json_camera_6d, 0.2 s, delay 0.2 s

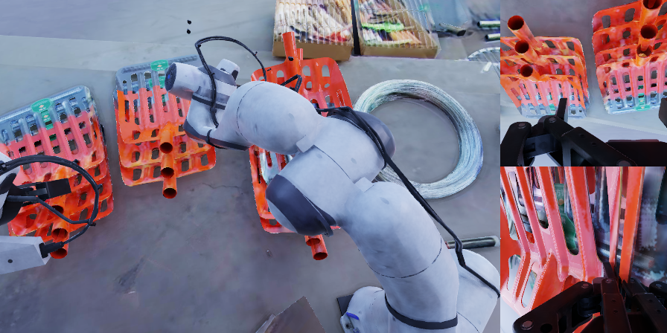R 37 -196 1025, 68 6 73, -72 23 66, 4. L -389 46 599, -6 -5 100, -98 20 -5, 88. Camera 940, 0 -42 -91
{"right": {"position": [0.037, -0.196, 1.025], "rotation": [0.128, 0.972, -0.199, -0.719, 0.229, 0.656], "gripper": 0.004}, "left": {"position": [-0.389, 0.046, 0.599], "rotation": [0.196, 0.979, 0.059, -0.979, 0.199, -0.050], "gripper": 0.088}}

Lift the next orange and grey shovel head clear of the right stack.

{"right": {"position": [0.038, -0.211, 0.993], "rotation": [0.127, 0.972, -0.199, -0.719, 0.228, 0.656], "gripper": 0.000}, "left": {"position": [-0.389, 0.046, 0.599], "rotation": [0.196, 0.979, 0.059, -0.979, 0.199, -0.050], "gripper": 0.088}}
